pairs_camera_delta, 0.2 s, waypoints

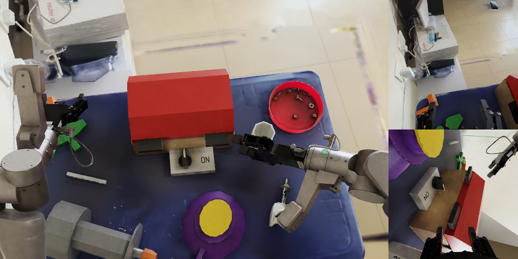R 99 32 921, -86 -20 48, -34 -47 -81, 42. L -272 -62 918, 1 -55 83, 100 0 -1, 70. Camera 988, 0 -36 -93

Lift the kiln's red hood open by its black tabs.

R: position x=-4 y=+0 z=+3 rotation rx=-0.2 ry=+0.1 rz=-0.2 grip=-1
